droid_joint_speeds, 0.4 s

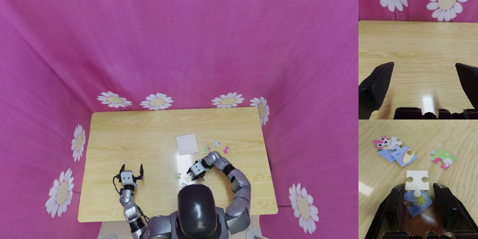R joints -54 -29 54 37 14 -23 74, 209 -8 11, -38 70 -61, 88 48 -1, 36. L joints 7 23 33 -26 -25 32 -27, 271 278 99, 94 -9 -31, -9 -100 2, 82. Camera 53 55 1151, 39 -3 -92, -9 -100 -1

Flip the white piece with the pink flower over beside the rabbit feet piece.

[0.00, 0.00, -0.01, 0.01, 0.00, -0.02, 0.02, 0.80, 0.00, 0.00, 0.00, 0.00, 0.00, 0.00, 0.00, 0.00]
